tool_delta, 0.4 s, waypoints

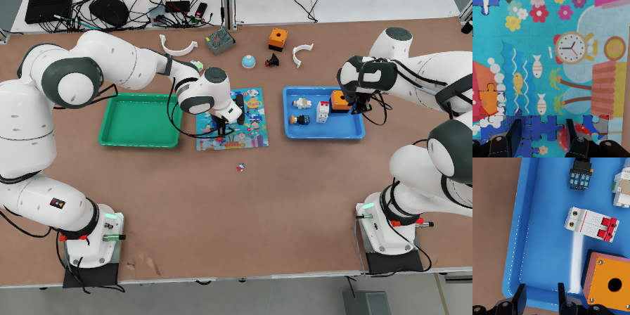R 433 924 621, 0 100 0, -18 0 98, 36. L -75 1060 605, 0 100 -1, 6 -1 -100, 50. Camera 1076, -1 91 41, 100 1 0

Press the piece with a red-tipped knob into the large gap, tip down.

R500500500500500500501 L499500492500500500506
